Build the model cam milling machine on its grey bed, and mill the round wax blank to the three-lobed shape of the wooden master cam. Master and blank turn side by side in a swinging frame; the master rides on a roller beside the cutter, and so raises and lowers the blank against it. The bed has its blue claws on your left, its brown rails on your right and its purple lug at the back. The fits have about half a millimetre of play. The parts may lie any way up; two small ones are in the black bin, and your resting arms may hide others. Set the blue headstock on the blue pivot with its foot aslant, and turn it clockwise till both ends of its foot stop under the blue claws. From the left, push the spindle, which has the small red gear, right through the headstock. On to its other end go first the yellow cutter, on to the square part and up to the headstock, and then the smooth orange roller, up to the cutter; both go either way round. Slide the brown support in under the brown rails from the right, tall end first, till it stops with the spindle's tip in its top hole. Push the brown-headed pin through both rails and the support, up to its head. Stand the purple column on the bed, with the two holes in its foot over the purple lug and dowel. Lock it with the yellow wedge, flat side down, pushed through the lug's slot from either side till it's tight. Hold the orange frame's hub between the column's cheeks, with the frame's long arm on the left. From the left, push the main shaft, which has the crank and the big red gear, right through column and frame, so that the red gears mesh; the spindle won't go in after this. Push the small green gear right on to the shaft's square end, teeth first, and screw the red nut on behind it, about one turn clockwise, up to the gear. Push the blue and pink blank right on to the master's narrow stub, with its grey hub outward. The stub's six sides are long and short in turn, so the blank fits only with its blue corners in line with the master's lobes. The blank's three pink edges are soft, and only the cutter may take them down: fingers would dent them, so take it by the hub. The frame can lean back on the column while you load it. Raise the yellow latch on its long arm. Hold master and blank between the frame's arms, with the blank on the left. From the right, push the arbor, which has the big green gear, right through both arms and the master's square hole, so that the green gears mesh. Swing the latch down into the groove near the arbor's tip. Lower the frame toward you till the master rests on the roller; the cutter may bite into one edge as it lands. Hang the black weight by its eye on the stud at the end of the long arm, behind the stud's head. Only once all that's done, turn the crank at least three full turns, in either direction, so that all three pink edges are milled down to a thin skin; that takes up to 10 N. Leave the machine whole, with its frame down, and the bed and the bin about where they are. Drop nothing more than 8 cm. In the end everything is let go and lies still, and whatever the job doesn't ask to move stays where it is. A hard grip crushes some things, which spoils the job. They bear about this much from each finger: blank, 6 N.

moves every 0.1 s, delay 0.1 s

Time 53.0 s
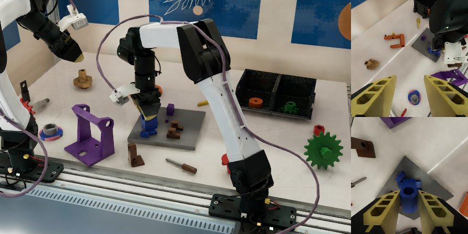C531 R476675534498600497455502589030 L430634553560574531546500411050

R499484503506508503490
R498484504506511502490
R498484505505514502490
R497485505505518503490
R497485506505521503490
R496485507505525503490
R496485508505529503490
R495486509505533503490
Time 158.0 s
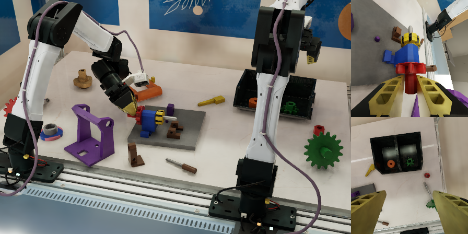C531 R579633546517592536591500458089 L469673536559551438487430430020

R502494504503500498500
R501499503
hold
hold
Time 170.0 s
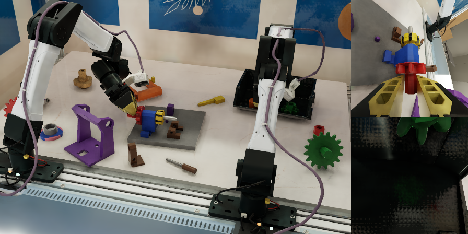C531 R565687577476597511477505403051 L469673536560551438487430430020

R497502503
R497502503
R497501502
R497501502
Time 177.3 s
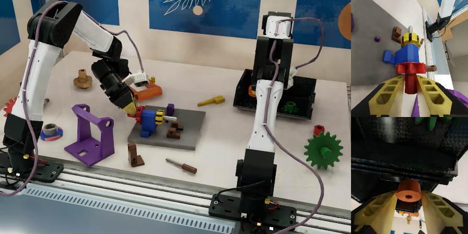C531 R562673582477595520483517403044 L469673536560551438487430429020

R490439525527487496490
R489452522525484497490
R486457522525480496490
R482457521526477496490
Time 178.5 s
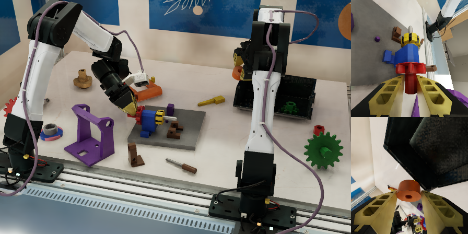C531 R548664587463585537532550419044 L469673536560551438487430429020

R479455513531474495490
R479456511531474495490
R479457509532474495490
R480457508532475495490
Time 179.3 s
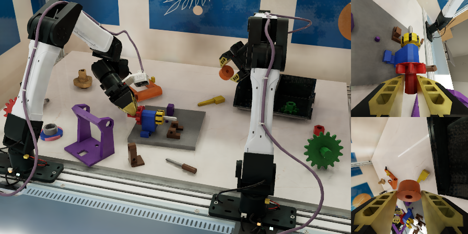C531 R537663585448574541562567459044 L469673536560551438487430429020

R479456504535476495490
R479456503536476495490
R479456502536476495490
R479456501536477495490
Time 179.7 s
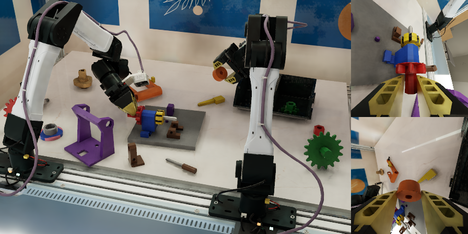C531 R532662583442570542569570480044 L469673536560551438487430429020

R479456500537477496490
R480456499537477496490
R480456498537477496490
R480457497538478496490
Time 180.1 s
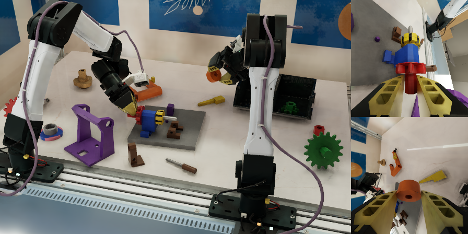C531 R526662579435563542572569509044 L469673536560551438487430429020

R479458495538478496490
R479458493538478497490
R480457494539478497490
R480458492539478497490
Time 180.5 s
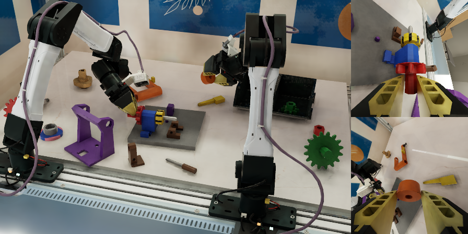C531 R522662575429558541570564531044 L469673536560551438487430429020

R480458491539479497490
R480459489539479497490
R481459488540479498490
R482460487540480498490
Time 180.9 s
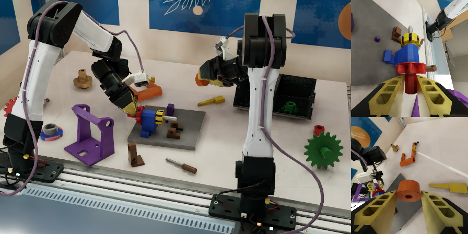C531 R517661569423550539563552557044 L469673536560551438487430429020

R482461486540480498490
R482461486539481498490
R484461488537483499490
R486462490535485500490
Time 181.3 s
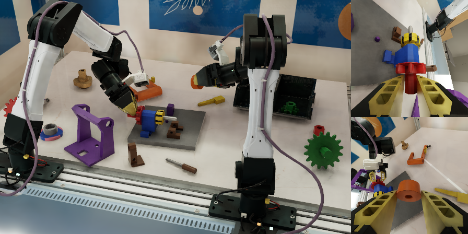C531 R513660564419545537556540573044 L469673536560551438487430429020

R490463495529488500490
R491464495527489500490
R491465495525490501490
R491466492525490501490
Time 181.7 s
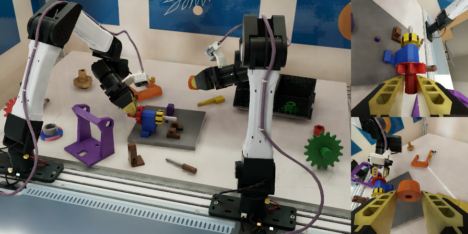C531 R511660561416541536550529582044 L469673536560551438487430429020

R490467491525490501490
R490467491525490501490
R491467494524491501490
R493467496521493501490
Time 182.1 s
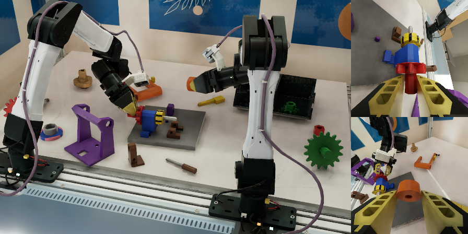C531 R510659558414538535545521587044 L469673536560551438487430429020

R495467498519494501490
R495468499517495502490
R495468499516495502490
R495468499516496502490
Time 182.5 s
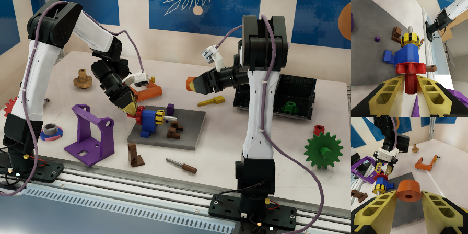C531 R509658558414536535543518588044 L469673536560551438487430429020

R496472499514496501490
R497480500510497501490
R499492501505499500490
hold
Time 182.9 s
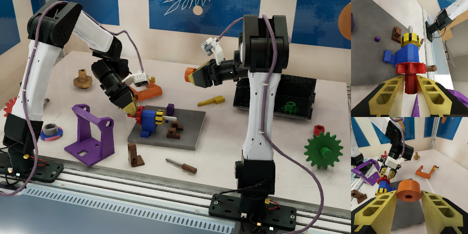C531 R508651557412531536540507592044 L469673536560551438487430429020

R500502502
R501502501
R501503500
R501503500
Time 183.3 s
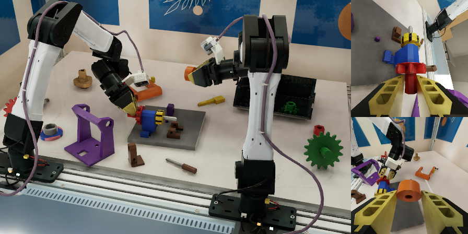C531 R508651558412531536540507592044 L469673536560551438487430429020

R501503500
R501503500
R501503500
R501503500
R501502501
R501502501
R501502501
R501502501
R501502501
R501502501
hold
R497503492506496500490
R493504483512492499490
R491510472518488499490
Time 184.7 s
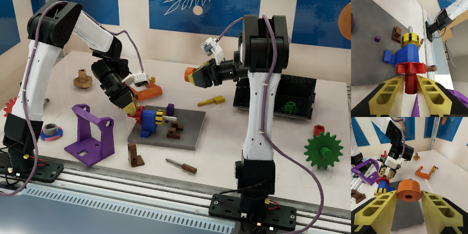C531 R508652557412531536539506592044 L469673536560551438487430429020

R489507466524485499490
R490508466523485500490
R493511468520486501490
R496516470516488502490
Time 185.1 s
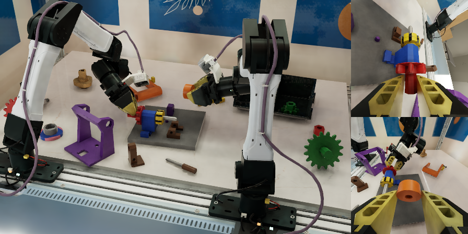C531 R506662545410531530530495595044 L469673536560551438487430429020

R497510477513490503490
R498511479510492504490
R497511481507493504490
R498514480504494504490
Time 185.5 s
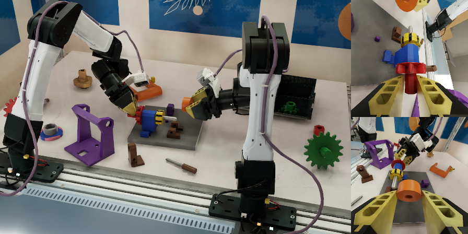C531 R505667538408530526524489596044 L469673536560551438487430429020

R499513483503495504490
R499512485502495505490
R500511487501495505490
R500509491501496505490
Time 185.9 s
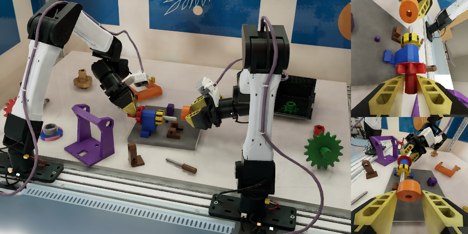C531 R505671534407529524521488597044 L469673536560551438487430429020

R498506492500497505490
R495505492499497505490
R493504493499497505490
R492503493498496505490
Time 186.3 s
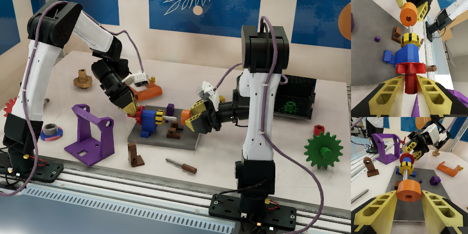C531 R505673532407529523520486597044 L469673536560551438487430429020

R490503492497496505490
R491504493497496505490
R493504493497497505490
R496503495497498505490
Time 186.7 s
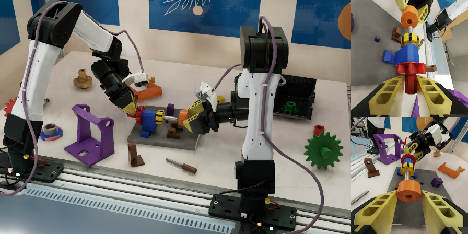C531 R503673531407529522519486597044 L469673536560551438487430429020

R496503495497497505490
R496502495498497505490
R496502495498497504490
R497501496498497504490
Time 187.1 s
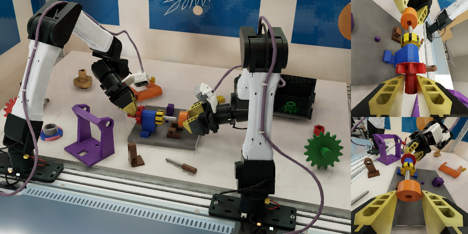C531 R503674531406528522519487597044 L469673536560551438487430429020

R498499496499498503490
R499499498
hold
hold
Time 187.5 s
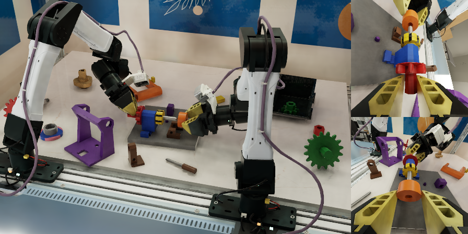C531 R502674530405525520517489598044 L469673536560551438487430429020

hold
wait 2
R498501500
R496501501501499500490
R496502501
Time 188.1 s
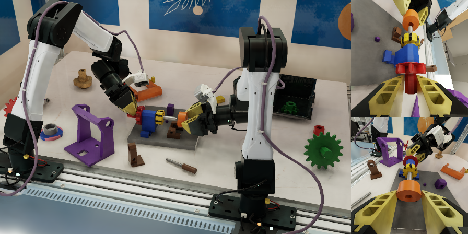C531 R501674530405524519517489598044 L469673536560551438487430429020

R497501502
R499500502
R499499502
hold
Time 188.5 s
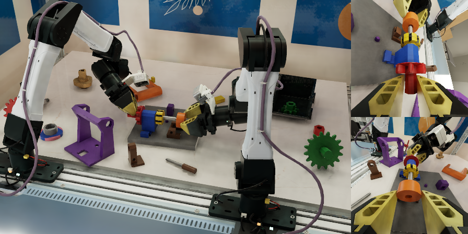C531 R501674530405524519516489598044 L469673536560551438487430429020

hold
hold
hold
hold
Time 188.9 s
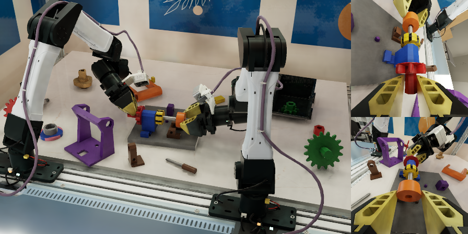C531 R500674530405524519516488598044 L469673536560551438487430429020

hold
R499500501
hold
hold
R499501501
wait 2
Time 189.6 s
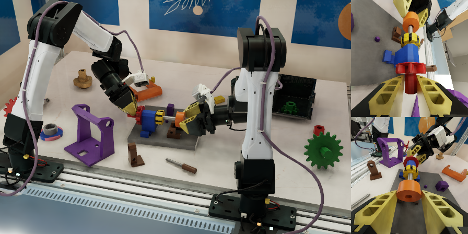C531 R500674530405524518516488598044 L469673536560551438487430429020

R499502500
R498502500
R498502500
R498502500
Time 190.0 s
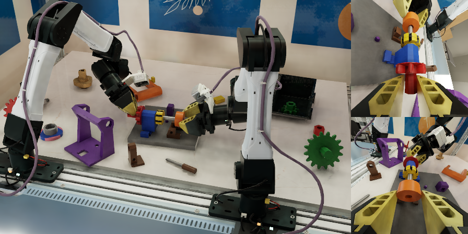C531 R500674531405524519516488598044 L469673536560551438487430429020

hold
R497501500
R496501501
R493501501
